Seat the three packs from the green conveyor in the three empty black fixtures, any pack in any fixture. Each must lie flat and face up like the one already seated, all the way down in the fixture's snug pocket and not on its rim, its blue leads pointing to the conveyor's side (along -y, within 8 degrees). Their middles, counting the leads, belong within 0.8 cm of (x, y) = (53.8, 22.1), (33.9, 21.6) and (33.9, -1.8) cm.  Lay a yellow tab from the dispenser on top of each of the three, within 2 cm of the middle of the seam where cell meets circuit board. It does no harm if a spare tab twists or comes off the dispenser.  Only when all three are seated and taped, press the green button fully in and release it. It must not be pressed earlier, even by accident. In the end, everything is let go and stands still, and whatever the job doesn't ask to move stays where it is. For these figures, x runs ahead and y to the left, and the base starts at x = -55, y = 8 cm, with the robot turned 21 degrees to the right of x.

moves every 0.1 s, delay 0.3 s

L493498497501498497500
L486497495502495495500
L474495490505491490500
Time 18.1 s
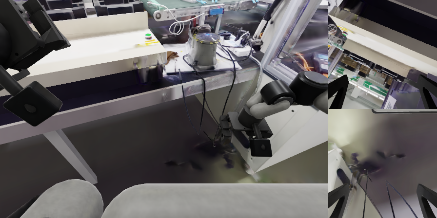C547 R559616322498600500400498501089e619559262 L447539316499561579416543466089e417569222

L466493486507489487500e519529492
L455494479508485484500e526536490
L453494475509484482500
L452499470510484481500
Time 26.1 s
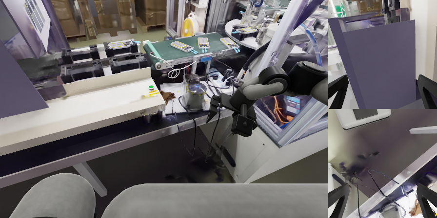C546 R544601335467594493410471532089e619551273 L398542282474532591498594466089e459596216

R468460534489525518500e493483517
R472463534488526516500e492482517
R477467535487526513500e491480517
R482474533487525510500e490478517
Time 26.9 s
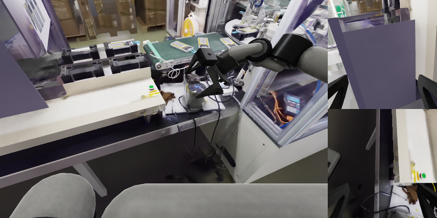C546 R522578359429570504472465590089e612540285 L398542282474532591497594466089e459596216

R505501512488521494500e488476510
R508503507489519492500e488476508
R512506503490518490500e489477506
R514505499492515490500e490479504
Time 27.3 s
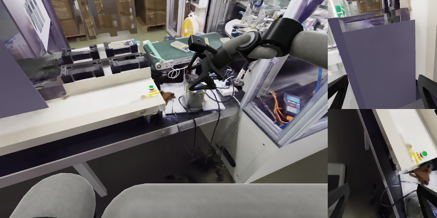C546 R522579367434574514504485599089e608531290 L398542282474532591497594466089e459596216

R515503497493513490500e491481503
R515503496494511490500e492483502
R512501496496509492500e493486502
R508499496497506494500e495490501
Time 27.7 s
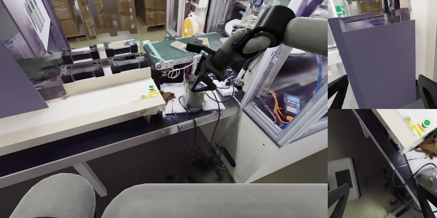C546 R529584367451586516528498596089e603523292 L398542282474532591497594466089e459596216

R506498498498504497500e497493500
R502498499e499496500
hold
R500498500
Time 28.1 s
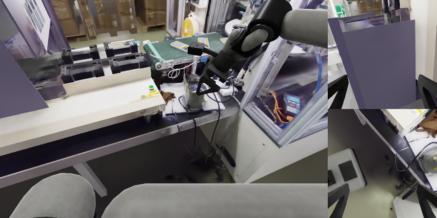C546 R532585365460590516536500593089e601519293 L398542282474532591497594466089e459596216

R500498500
R500498500
hold
hold
hold
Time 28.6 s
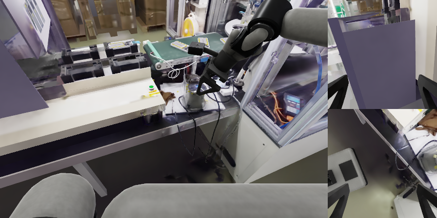C546 R533585365460591515537500593089e601519293 L398542282474532591497594466089e459596216

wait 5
B505500502
B510500505
B515500507
B518500508
B519499508
B519499508
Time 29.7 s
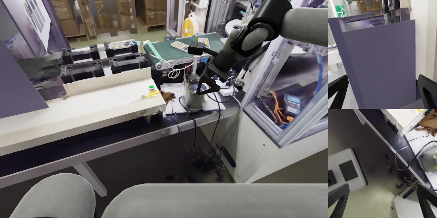C546 R531586363460590516537500593089e599520291 L396543280474532591497594466089e457598214

B519499508
B519499508
B519499508
B519499508
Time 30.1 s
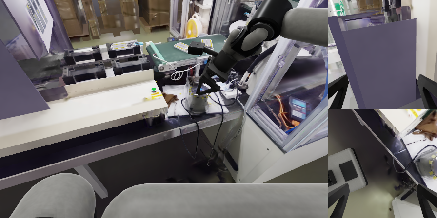C546 R530586362460590515536500593089e599519290 L396543278474532591498594466089e458597212

B519499508
B519499508
B519499508
B519499508
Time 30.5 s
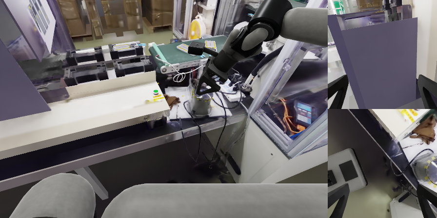C546 R530586362460590515537500593089e599520289 L396544278474532591498594466089e457598212

B519500508
B519500508
B519500508
B519500508
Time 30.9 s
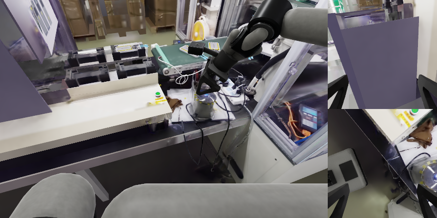C546 R530587363460590516538500593089e598521290 L395545280475532591497594466089e456599214

B519500508
B520500508
B520500508
B520501508
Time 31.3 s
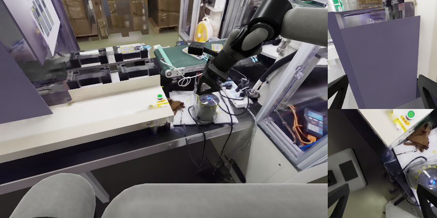C547 R532587359460590516538500593089e601520287 L398544277475532591497594466089e458598210

B519501508
B519501508
B519501508
B519501508
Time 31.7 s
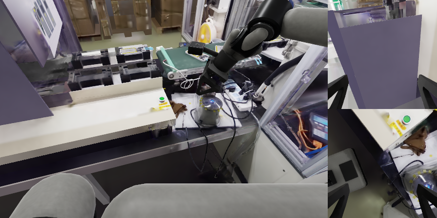C547 R532587362460590516537500593089e601521290 L398545280474532591498594466089e459599213

B519501508
B519501508
B519500508
B519500508
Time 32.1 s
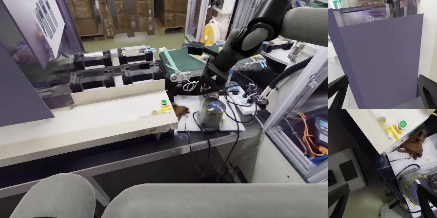C547 R532587361460590516538500593089e601521289 L398545279475532591497594466089e458599212

B520500508
B520501508
B520501508
B519501508
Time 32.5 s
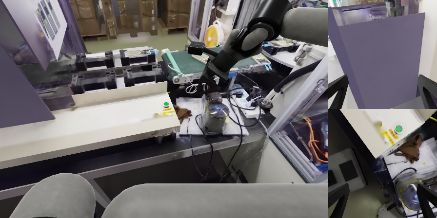C546 R529588363460590516537500593089e598522291 L395545280474532591498594466089e456600213

B519501508
B519501508
B519501508
B519501508
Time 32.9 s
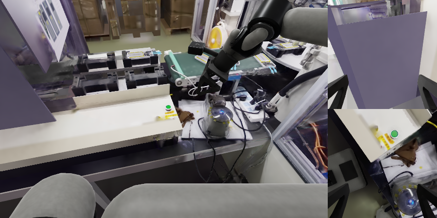C547 R532587359460590516538500592089e600521286 L397545277475532591497594466089e457599210

B519500508
B519500508
B519500508
B520501508
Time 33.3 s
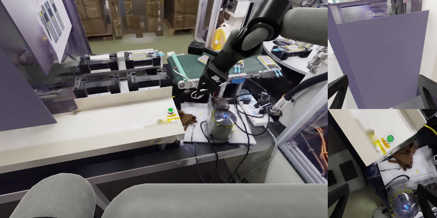C546 R532587360460590516537500593089e601521288 L398544277474532591497594466089e459598210

B520501508
B520501508
B519501508
B519501509
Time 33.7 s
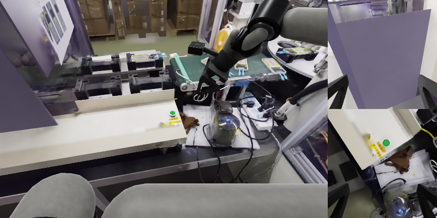C547 R534589360460590515537500593089e603523288 L400546277474532591498594466089e461601211

B519501508
B519501508
B519500508
B520500508
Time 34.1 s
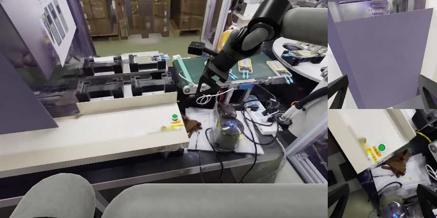C546 R531586361460590516538500593089e599520288 L396544279475532591497594466089e457598212

B520500508
B520501508
B519501508
B519501508
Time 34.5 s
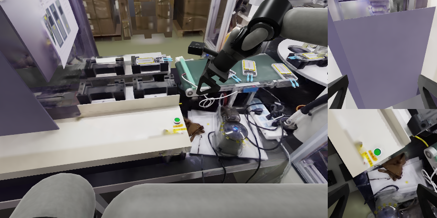C547 R531588361460590515537500593089e600522289 L397545278474532591498594466089e459599211

B519501508
B519501508
B520500508
B519500508
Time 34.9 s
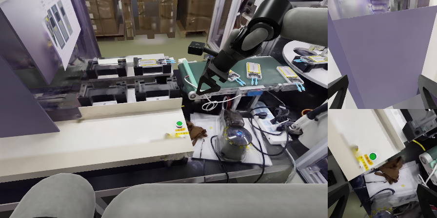C546 R533587359460590516538500593089e602520287 L398544277475532591497594466089e459598210

B519500508
B519501508
B519501508
B520501508
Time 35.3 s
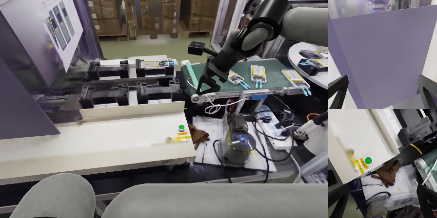C546 R537587361460590515537500593089e606520289 L403544278474532591498594466089e464598211

B520501508
B520500508
B520500508
B519500508
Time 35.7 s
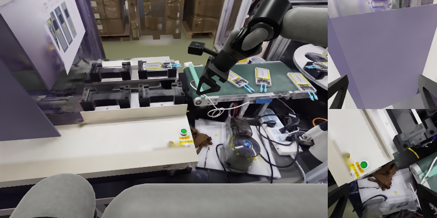C547 R533588361460590515537500593089e602521289 L399545278474532591498594466089e460599211

B519501508
B519501508
B519501508
B520501508
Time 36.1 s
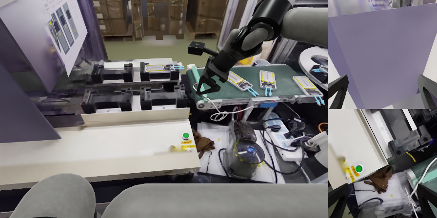C546 R532581361460590516538500592089e600515288 L397539280475532591497594466089e458593212

B520500508
B520500508
B519500508
B519501508
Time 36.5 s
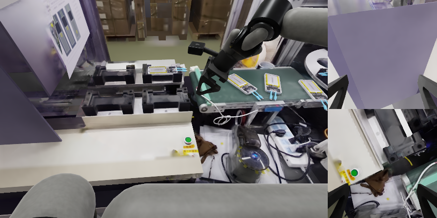C547 R531588360460590516538500593089e600521287 L397545277475532591497594466089e457599211

B519501508
B519501508
B520501508
B520500508
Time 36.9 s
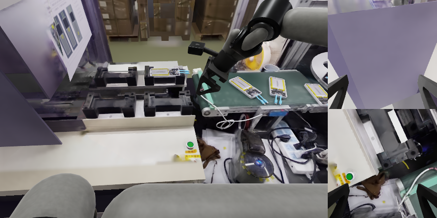C546 R532585360460590515537500593089e601519288 L398543277474532591498594466089e459597210

B520500508
B520500508
B519501508
B519501508
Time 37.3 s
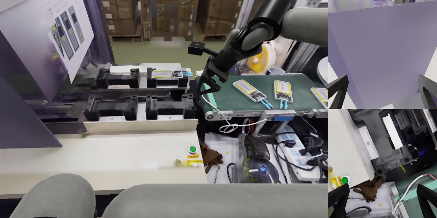C546 R532588360460590516538500593089e600522288 L397546279475532591497594466089e458600211

B519501508
B519501508
B520500508
B520500508
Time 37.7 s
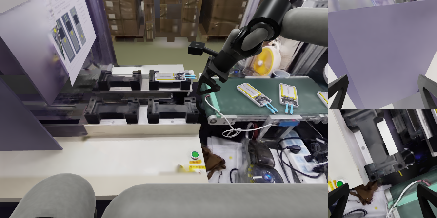C546 R532586362460590516538500593089e600519290 L397543280475532591497594466089e457597213

B520500508
B520500508
B519501509
B519501508
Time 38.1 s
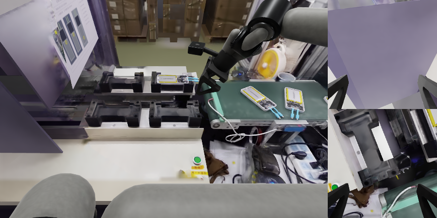C547 R533586361460590516538500593089e601520288 L398544279475532591497594466089e459598212

B519501508
B519501508
B520500508
B520500508
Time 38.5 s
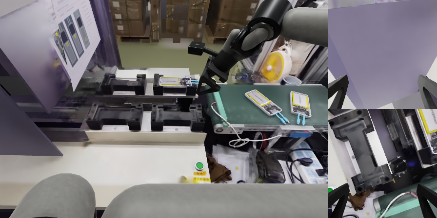C547 R533588361460590516538500592089e600522288 L397546279475532591497594466089e457600212

B520500508
B520500508
B519501508
B519501508
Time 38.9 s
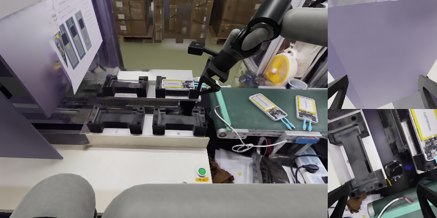C547 R531587360460590516538500593089e599521288 L396545278475532591497594466089e457599211

B519501508
B519500508
B520500508
B520500508
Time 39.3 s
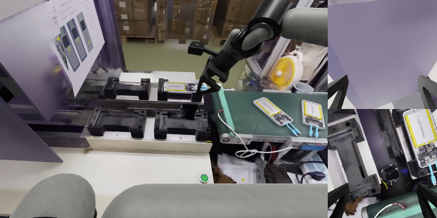C547 R531589361460590515536500593089e600523289 L397547276473532591498594466089e459601210

B520500508
B520501508
B519501508
B519501508
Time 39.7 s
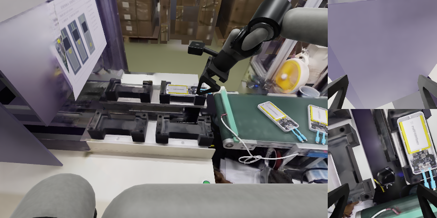C547 R535586363461590516539500592089e602520289 L399544283476532592497594466089e459598215

B519500508
B520500508
B520500508
B520500508
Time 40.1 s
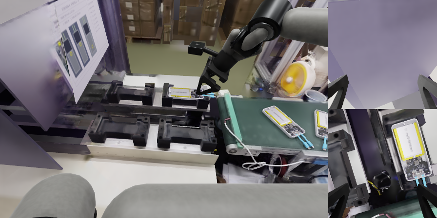C547 R531585362460590515537500593089e599518290 L396542279474532591498594466089e457596212

B520501508
B520501508
B519501508
B519500508
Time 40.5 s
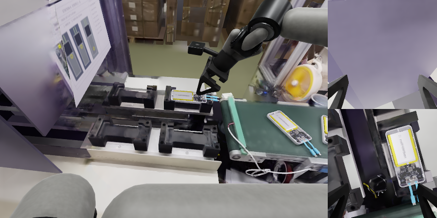C546 R532586362460590516538500593089e600520289 L397544280475532591497594466089e458598213

B514500506
B510500503
B505501501
hold
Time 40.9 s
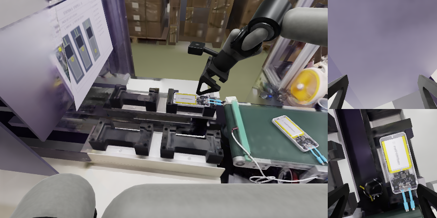C546 R535589366460590516538500593089e603523293 L400547284475532591497594466089e461601217

hold
hold
R509501498500503500500
R518503496500505500500
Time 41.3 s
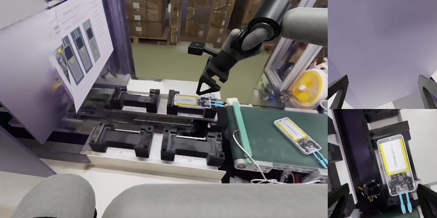C547 R533584363460590516538500593089e602517290 L398541281475532591497594466089e459595214

R534507492500511500500
R546511490500514499500
R557514486499517499500
R562515485499519500500
R565516484499521500500
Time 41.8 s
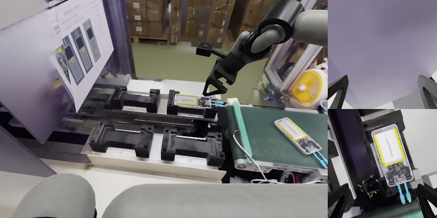C547 R544585361463590522549499587089e606516284 L398541281475532591497594466089e459595214

R566516484499521500500
R564516483499520500494
R564515483500520500494
R564516483500520500495
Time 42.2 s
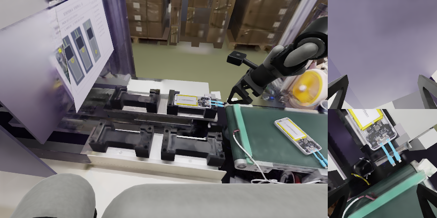C547 R565590357469591529568499574089e612514272 L398541281475532591497594466089e459595214

R566515483499520500500
R565515483499518499500
R563515484500516499500
R554515485500513500500
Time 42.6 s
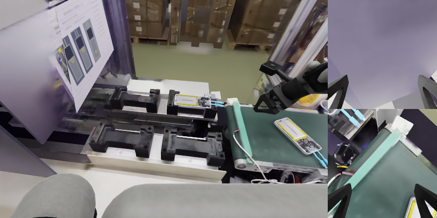C547 R593596350479590537586499551082e616511260 L398541281475532591497594466089e459595214

R547514486499509501500
R531510489499505501500
R521508492499503501500
R509504495
